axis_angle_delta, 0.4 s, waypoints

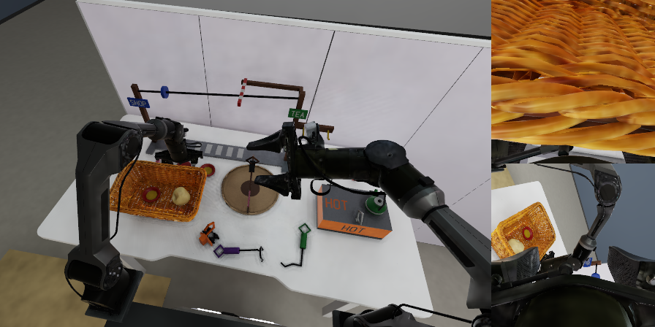R 213 -9 372, 6 95 -31, 30 28 91, 76. L 431 283 21, 15 5 -99, -25 97 1, 75. Camera -95 -26 758, 62 8 -78, 17 -98 3

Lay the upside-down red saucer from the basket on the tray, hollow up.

right rotation: 0.54 0.34 0.77 0.1; gripper: 7.7
left position: 0.3 -0.1 -1.0; rotation: -0.22 -0.96 -0.16 0.8
